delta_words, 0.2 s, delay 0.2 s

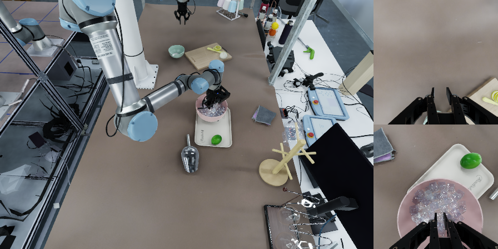R 150 918 781, 0 100 0, -76 0 -65, 20. L -32 841 1643, 1 100 0, 99 -1 -17, 36. Camera 1004, 0 82 57, 100 0 0

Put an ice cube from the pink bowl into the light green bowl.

R left 1 up 15 close 20 L right 0 open 1
